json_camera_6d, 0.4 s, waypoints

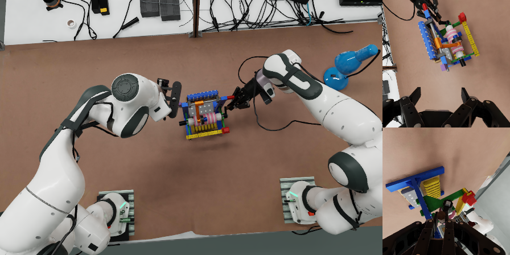R 196 -103 1028, -65 56 50, 18 76 -62, 18. L -102 -110 850, 19 -3 98, -19 98 7, 88. Camera 1203, 0 -14 -99
{"right": {"position": [0.196, -0.103, 1.028], "rotation": [0.735, 0.314, 0.601, 0.181, 0.763, -0.620], "gripper": 0.018}, "left": {"position": [-0.102, -0.110, 0.850], "rotation": [0.964, 0.199, -0.178, -0.189, 0.979, 0.069], "gripper": 0.088}}

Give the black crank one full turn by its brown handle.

{"right": {"position": [0.203, -0.070, 1.009], "rotation": [0.763, 0.307, 0.569, 0.153, 0.770, -0.620], "gripper": 0.000}, "left": {"position": [-0.102, -0.111, 0.850], "rotation": [0.965, 0.196, -0.173, -0.186, 0.980, 0.069], "gripper": 0.088}}
